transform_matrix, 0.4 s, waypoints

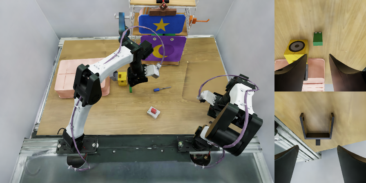R 129 -438 74, 0 0 -100, 90 -44 0, 82. L 319 18 108, 0 -10 -99, -100 -3 1, 46. Camera -167 -19 861, 49 2 -87, -1 -100 -2
right matrix: 0.445 0.896 0.001 0.129 0.896 -0.445 0.003 -0.438 0.003 0.000 -1.000 0.074; gripper: 0.082
left matrix: 0.029 -1.000 -0.004 0.319 -0.994 -0.029 -0.103 0.018 0.103 0.007 -0.995 0.108; gripper: 0.046

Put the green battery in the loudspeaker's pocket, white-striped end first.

right matrix: 0.444 0.896 0.001 0.129 0.896 -0.444 0.003 -0.438 0.003 -0.001 -1.000 0.074
left matrix: 0.037 -0.999 0.005 0.320 -0.995 -0.037 -0.094 0.025 0.094 -0.002 -0.996 0.050
